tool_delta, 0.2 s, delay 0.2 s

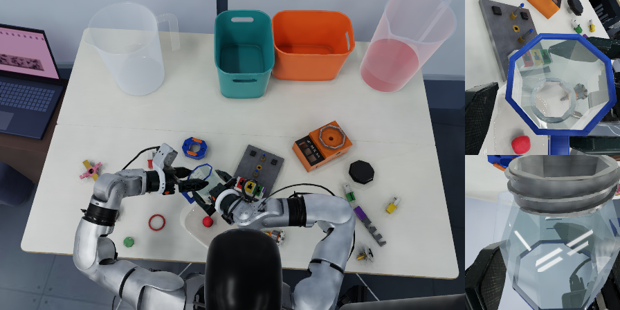R -54 839 299, -56 51 66, -74 7 -67, 69. L -77 827 307, 86 44 24, 49 -64 -59, 81. Camera 990, 1 91 41, 100 -1 0

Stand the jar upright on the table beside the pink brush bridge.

R500500500500500500484 L500503513498500501502
